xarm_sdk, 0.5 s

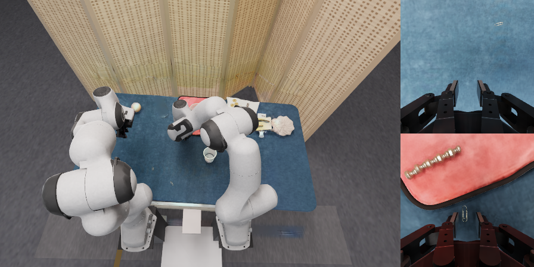R 486 32 24, -3 0 -100, -47 -88 1, 27. L 393 325 232, 0 -1 -100, -100 6 0, 28. Camera -196 -44 1231, 51 -2 -86, -1 -100 2
right.set_servo_cartesian([485.7, 32.1, 23.8, 179.3, 1.5, -28.1])
right.set_gripper_position(267)
left.set_servo_cartesian([392.9, 325.0, 232.3, 179.9, -0.3, -93.3])
left.set_gripper_position(282)

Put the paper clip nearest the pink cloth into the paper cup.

right.set_servo_cartesian([490.2, 33.0, 17.4, 180.0, 0.4, -27.3])
right.set_gripper_position(269)
left.set_servo_cartesian([393.1, 324.8, 232.5, 179.9, -0.3, -93.3])
left.set_gripper_position(283)
